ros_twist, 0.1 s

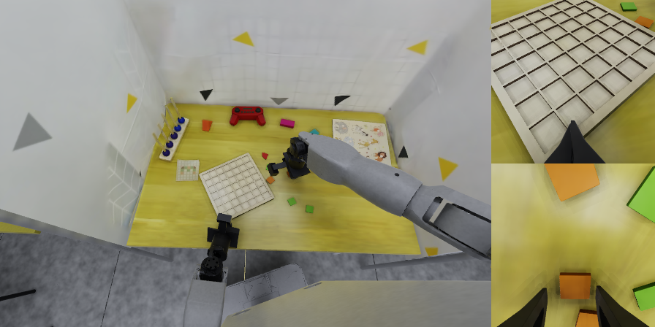R 485 -247 18, -1 -1 -100, 100 -2 -1, 41. L 388 39 23, 75 -43 -51, -50 -86 -1, 0. Base. Head -17 64. Camera 178 37 886, 42 -13 -90, -31 -95 -1

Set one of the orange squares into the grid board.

right_twist: {linear: {x: 0.004, y: -0.005, z: -0.014}, angular: {x: 0.00, y: 0.00, z: 0.00}}
right_gripper: {position: 0.042}
left_twist: {linear: {x: 0.000, y: 0.000, z: 0.000}, angular: {x: 0.00, y: 0.00, z: 0.00}}
left_gripper: {position: 0.000}
cmd_vel: {linear: {x: 0.000, y: 0.000}, angular: {z: 0.00}}
head: {pan: 0.00, tilt: 0.00}
